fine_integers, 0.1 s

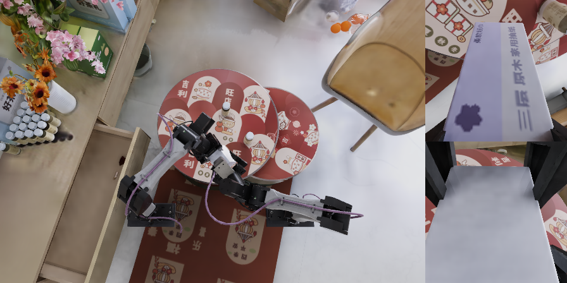R 202 -8 185, 79 37 -49, 58 -73 38, 88. L 228 25 200, -13 -49 -86, 59 -74 33, 55. Camera 6 31 1262, 25 0 -97, 0 -100 0
20219,-757,18462,24449,11625,15875,8791,22842,2491,19969,25433,7869,-3924,5498

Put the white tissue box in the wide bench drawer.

20145,-1095,18154,24522,11582,15571,8957,22938,2421,20735,25237,7696,-3750,1436
